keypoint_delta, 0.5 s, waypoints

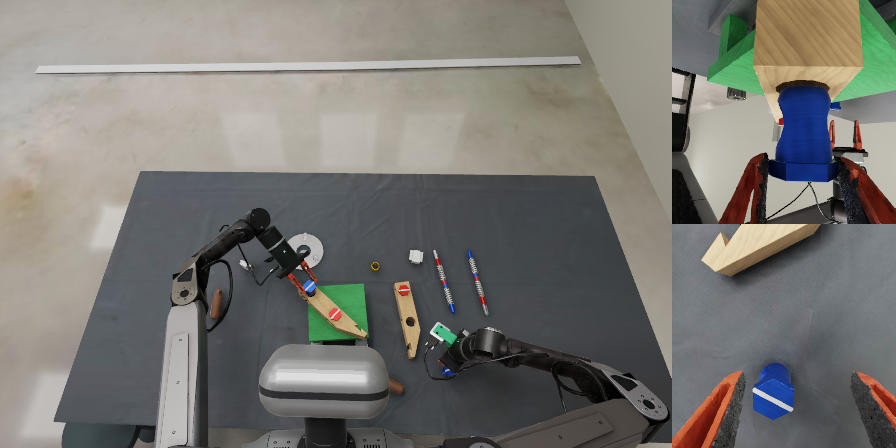R 299 1115 216, -15 98 14, 68 0 74, 57. L -95 1031 391, 58 59 -56, 70 -1 72, 36. Camera 1212, -1 87 50, 100 2 0

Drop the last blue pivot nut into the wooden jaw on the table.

R514497469503502488506503497 L500500500475500474526500526
